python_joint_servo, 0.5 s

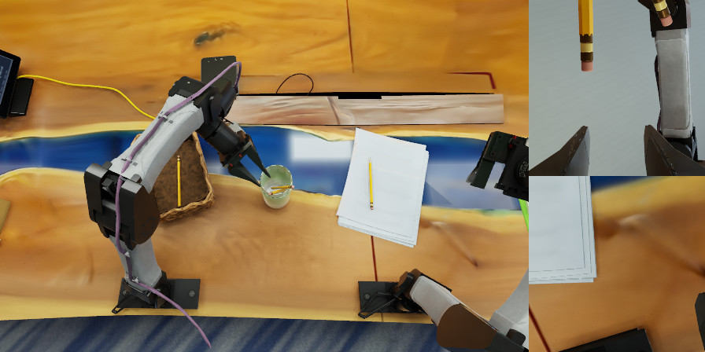R joints -31 71 89 -78 -6 -11, 210 -425 281, 48 -17 -86, -32 -95 1, 87. L joints -24 115 105 -87 49 -49, 249 39 219, -39 -65 -65, 57 -73 39, 27. Camera 0 -1 851, 37 5 -93, 2 -100 -4
right.servo_j([-0.537, 1.231, 1.549, -1.361, -0.100, -0.193])
right.gripper.move(0.087)
left.servo_j([-0.419, 2.014, 1.825, -1.527, 0.859, -0.850])
left.gripper.move(0.027)

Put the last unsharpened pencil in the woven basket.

left.servo_j([-0.412, 2.050, 1.780, -1.545, 0.929, -0.810])
left.gripper.move(0.029)
